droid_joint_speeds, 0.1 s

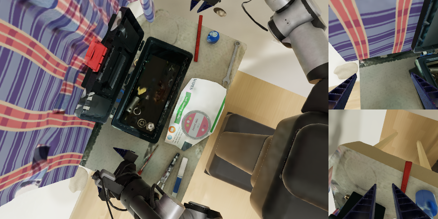R joints -47 -60 -5 -56 -67 97 -31, 463 -453 83, 29 21 -93, -90 -27 -34, 30. L joints -43 20 10 -121 21 100 85, 532 205 200, 80 -15 -58, -20 -98 -1, 103. Camera 398 19 984, 3 -6 -100, -93 -38 0

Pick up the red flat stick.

[0.34, -0.05, -0.23, 0.22, -0.20, -0.04, -0.36, 0.71, 0.00, 0.00, 0.00, 0.00, 0.00, 0.00, 0.00, 0.00]
